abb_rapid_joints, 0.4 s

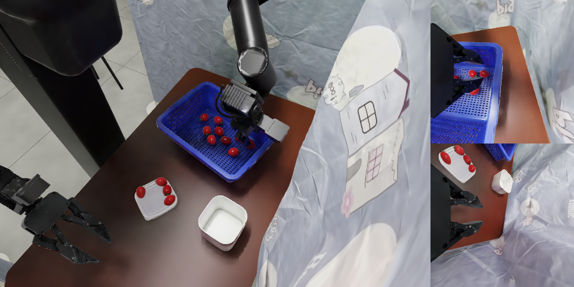R joints 66 -22 -1 -116 -10 -7 -9, 160 -300 184, 78 0 -63, 10 -99 12, 40. L joints -32 35 -70 -85 104 43 76, 305 215 80, 8 33 -94, -16 -93 -34, 40. Camera 453 -306 803, -27 50 -82, 88 48 0
T_ROB_R: MoveAbsJ [65.6,-22.3,-0.7,-115.8,-10.1,-7.1,-9.1], vmax, fine, tool0;
T_ROB_R: g_MoveTo 39.8;
T_ROB_L: MoveAbsJ [-32.5,34.8,-70.3,-84.9,103.9,42.6,76.1], vmax, fine, tool0;
T_ROB_L: g_MoveTo 40.2;

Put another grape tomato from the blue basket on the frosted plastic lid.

T_ROB_R: g_MoveTo 39.4;
T_ROB_L: MoveAbsJ [-34.1,30.9,-74.7,-75.5,97.0,45.6,66.8], vmax, fine, tool0;
T_ROB_L: g_MoveTo 34.6;
